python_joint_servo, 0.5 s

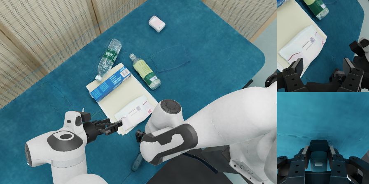R joints 15 16 30 -148 62 164 11, 298 85 41, -13 40 -91, -95 -32 0, 29. L joints 2 8 3 -135 -55 113 40, 452 130 172, -12 -76 -64, -64 -43 63, 65. Camera 277 148 1040, 23 -19 -95, -64 -77 0
right.servo_j([0.264, 0.272, 0.526, -2.577, 1.080, 2.854, 0.186])
right.gripper.move(0.029)
left.servo_j([0.037, 0.133, 0.055, -2.361, -0.956, 1.975, 0.700])
left.gripper.move(0.065)

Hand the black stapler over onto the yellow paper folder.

right.servo_j([0.166, 0.041, 0.393, -2.589, 0.907, 2.653, 0.423])
right.gripper.move(0.000)
left.servo_j([-0.011, -0.174, 0.012, -2.562, -0.746, 2.173, 1.080])
